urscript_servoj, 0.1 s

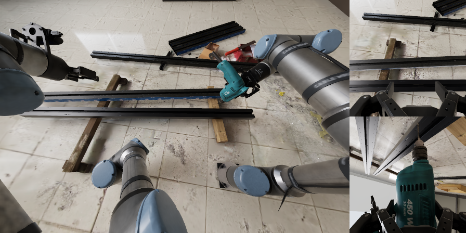R joints -91 -100 -92 -129 143 17, 395 -258 320, -45 81 -37, -80 -55 -23, 80. L joints -45 -53 -111 -85 70 41, 373 392 412, 47 1 -88, 2 -100 0, 88. Camera 57 2 752, 41 3 -91, 4 -100 -2
servoj([-1.5964, -1.7496, -1.6127, -2.2563, 2.5007, 0.3026]) # right
rq_move(23) # right
servoj([-0.7773, -0.9225, -1.9436, -1.4838, 1.2297, 0.7110]) # left
rq_move(0) # left

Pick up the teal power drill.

servoj([-1.5644, -1.7943, -1.5960, -2.3340, 2.5177, 0.4794]) # right
rq_move(139) # right
